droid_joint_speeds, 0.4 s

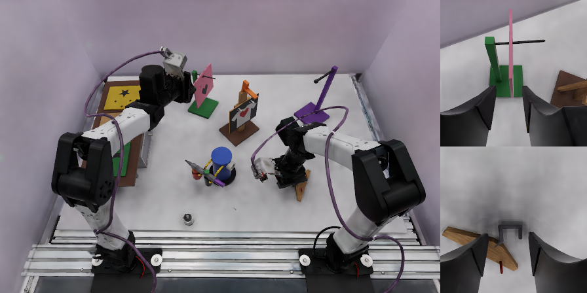R joints 21 97 58 -51 -12 -88, 259 -203 20, -8 19 -98, 94 33 -1, 51. L joints -15 103 73 14 12 1, 518 134 200, 86 -44 -27, -44 -90 5, 34. Camera -133 7 827, 54 2 -84, 1 -100 -3

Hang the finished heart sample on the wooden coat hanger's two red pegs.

[0.01, 0.03, 0.00, 0.01, 0.00, 0.01, 0.41, 0.00, 0.00, 0.00, 0.00, 0.00, 0.00, 0.60]
